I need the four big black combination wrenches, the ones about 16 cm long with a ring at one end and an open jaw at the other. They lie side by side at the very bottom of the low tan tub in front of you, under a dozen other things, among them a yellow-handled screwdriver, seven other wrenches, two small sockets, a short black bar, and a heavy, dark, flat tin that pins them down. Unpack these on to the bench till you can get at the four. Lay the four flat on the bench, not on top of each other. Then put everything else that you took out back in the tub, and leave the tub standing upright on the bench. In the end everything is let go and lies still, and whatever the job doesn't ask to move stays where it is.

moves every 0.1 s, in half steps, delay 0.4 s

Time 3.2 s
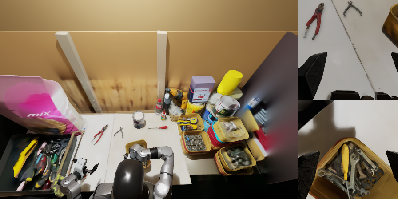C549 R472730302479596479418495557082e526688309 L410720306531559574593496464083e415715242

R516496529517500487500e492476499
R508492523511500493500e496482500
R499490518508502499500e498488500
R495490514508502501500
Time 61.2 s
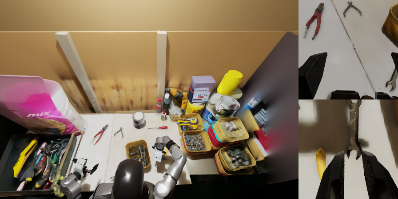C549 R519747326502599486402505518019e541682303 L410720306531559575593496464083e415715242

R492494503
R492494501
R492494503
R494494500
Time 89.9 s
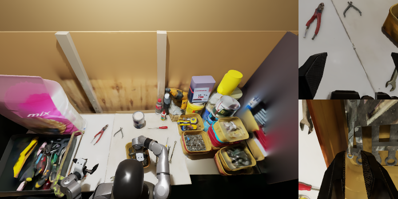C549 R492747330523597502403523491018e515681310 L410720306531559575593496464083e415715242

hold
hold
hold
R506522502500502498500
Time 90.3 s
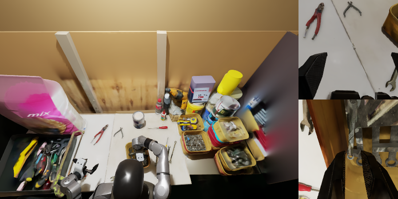C549 R492747330524597502403524491018e515681310 L410720306531559575593496464083e415715242

R512542501500506498500
R516554505500506498500
R519552509
R515542507
R515532507
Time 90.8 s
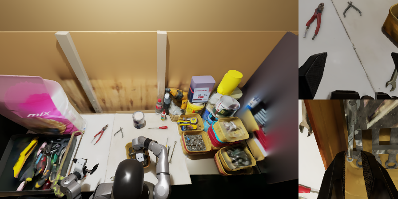C549 R492749329524597501403524492018e515682310 L410720306531559575593496464083e415715242

R512522505
R510518503
R508510503
R506506504
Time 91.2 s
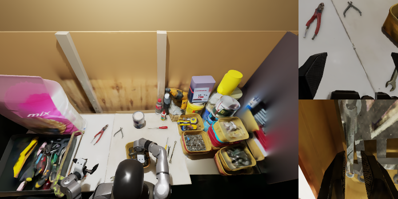C549 R494758329523597500403523494018e514687310 L410720306531559575593496464083e415715242

R504504502502500498482
R504504502502500498482
R504504500500500498492
R504504500500498498492
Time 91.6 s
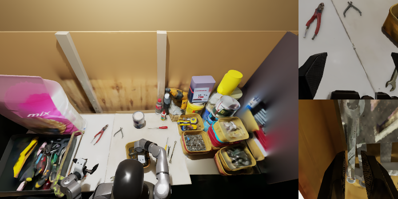C549 R495760330523597500403523494018e514689310 L410720306531559575593496464083e415715242

R504502500500500498492
R502482500500500502492
R500464500
R490436497499498516492
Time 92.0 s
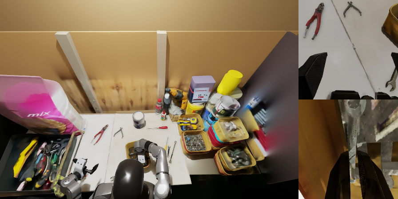C549 R495760330524597500403524494009e514689310 L410720306531559575593496464083e415715242

R480418498498500528492
R475416492495500537492
R475420490495498537492
R477448490496496524492
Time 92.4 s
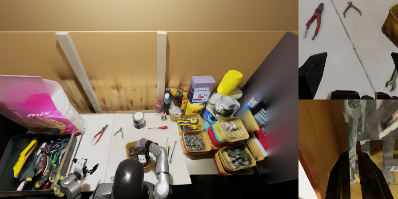C549 R496755331523597502403523494009e517685310 L410720306531559575593496464083e415715242

R481472491497496514492
R483488493498496506492
R488490497498498506492
R490490499
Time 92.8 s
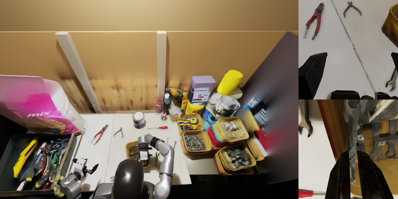C549 R495744331507600501400507496009e524678310 L410720306531559575593496464083e415715242

R490490501
R492492503
R496494502
hold
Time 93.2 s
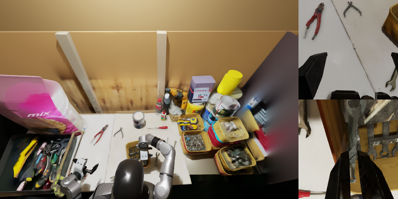C549 R494743330504600499400504494009e525677309 L410720306531559575593496464083e415715242

hold
hold
hold
R526500494
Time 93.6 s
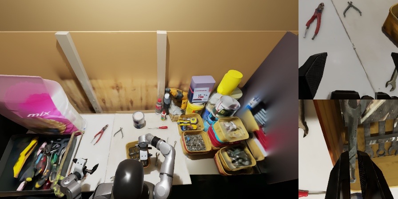C549 R493742330502600499400502494009e526676309 L410720306531559575593496464083e415715242

R551500486
R570502478
R576508472500496496492
R576510472
R578510470498496498492
R578510470
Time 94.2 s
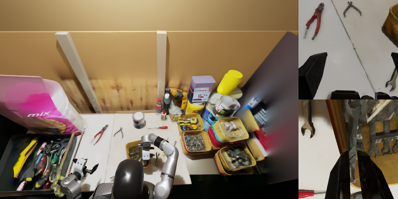C549 R500740329501600500400501496009e532675307 L410720306531559575593496464083e415715242

R580508469
R578510470498496496492
R580510469
R578510470
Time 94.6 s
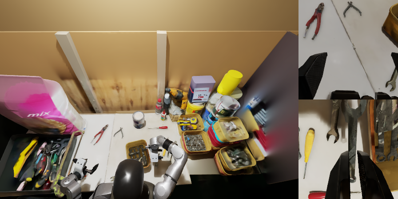C549 R512740326501600500400501498009e542673302 L410720306531559575593496464083e415715242

R580512467496496498492
R582512469496496498492
R582512471
R580512475498498496492
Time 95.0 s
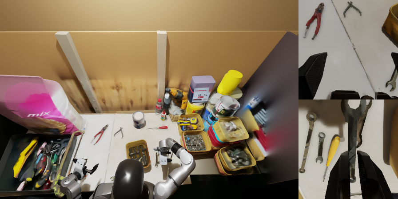C549 R526740322501600501400501498009e550672294 L410720306531559575593496464083e415715242

R582516475
R584518475
R584524475
R582530475
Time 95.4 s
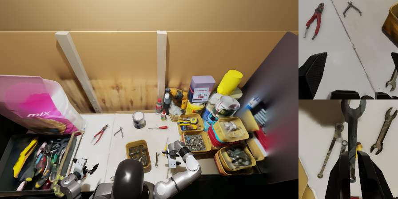C549 R540741318500600501400500498009e556672287 L410720306531559575593496464083e415715242

R572530478498500496492
R561542483
R551554486
R537574487496500494492
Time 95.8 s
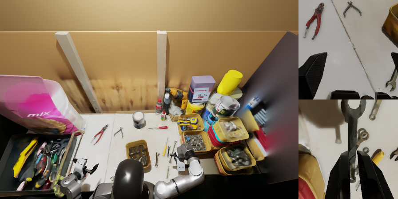C549 R555744314499600500400499499009e558674282 L410720306531559575593496464083e415715242

R523582490
R513560491
R513546491
R511542489
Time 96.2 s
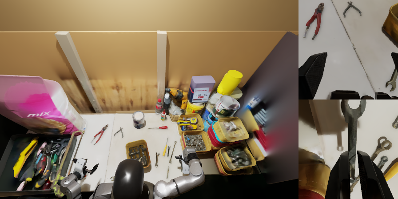C549 R562751312499600501400499500009e559676282 L410720306531559575593496464083e415715242

R511538487
R513524487
R511512487
R509510483
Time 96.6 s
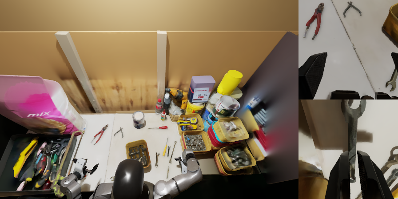C549 R563762313500600501400500499009e558681285 L410720306531559575593496464083e415715242

R509510481496498498514
R509510483496498498512
R509508481494498498509
R507506485494498496500
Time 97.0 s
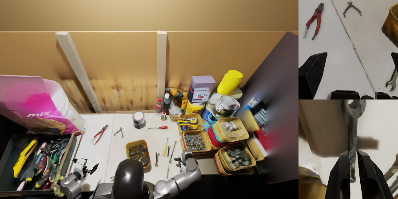C549 R563763314500600502400500500009e558683286 L410720306531559575593496464083e415715242

R505504492
R504502496
R502474498
R500444498
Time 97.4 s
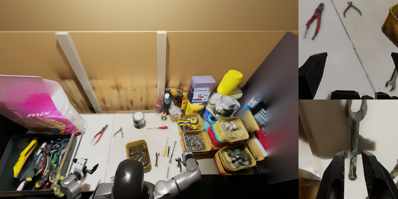C549 R564764312500600501400500499019e558683286 L410720306531559575593496464083e415715242

R482418497500488502507
R462408497498476504507
R466440497496478504500
R482476495496488502500
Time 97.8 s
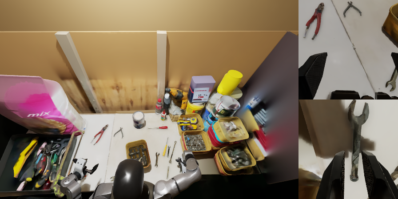C549 R565762312501600500400501499019e558682285 L410720306531559575593496464083e415715242

R494498496
R492498505
R494498504
R494496504
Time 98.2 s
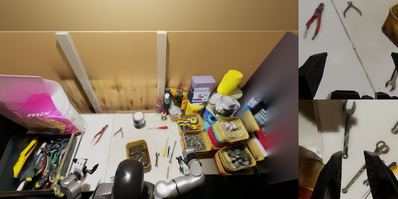C549 R561749311501600498400501490026e559675281 L410720306531559575593496464083e415715242

R494498502
R496498502
hold
hold
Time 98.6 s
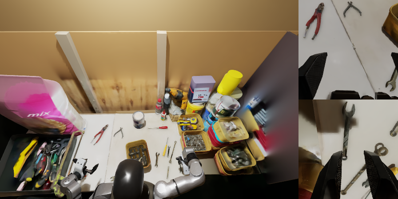C549 R561749311500600499401500490026e559675281 L410720306531559575593496464083e415715242

hold
R486484501500494500500
R474468500500488500500
R448466498498482502500
R427474496496480502500
R423482494496480502500
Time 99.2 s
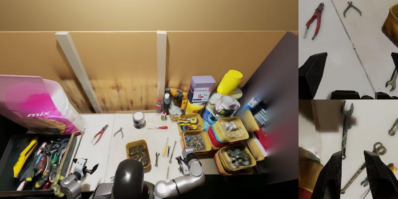C549 R560748311500600499401500489026e559674281 L410720306531559575593496464083e415715242

R419488495498480504500
R417492495498478504500
R411494497498478504500
R409494497498478504500
